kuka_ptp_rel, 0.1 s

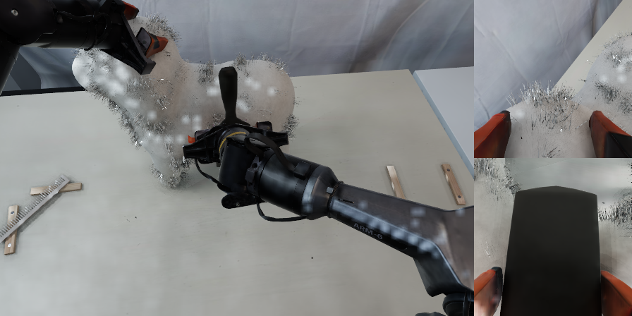R joints 49 98 -76 -46 51 -110, 366 -60 216, 72 -5 -69, 0 100 -7, 68. L joints -9 109 -117 -27 52 51, 479 65 370, 64 -55 -54, -75 -58 -31, 59. Camera 1 0 701, 55 -11 -83, -14 -99 3

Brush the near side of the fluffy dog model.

R: PTP_REL {A1 -1.43, A2 -0.91, A3 1.31, A4 -0.53, A5 0.18, A6 -1.66}
R: GRIP(27.9)
L: PTP_REL {A1 0.04, A2 0.05, A3 -0.06, A4 -0.04, A5 0.04, A6 0.15}
L: GRIP(59.7)
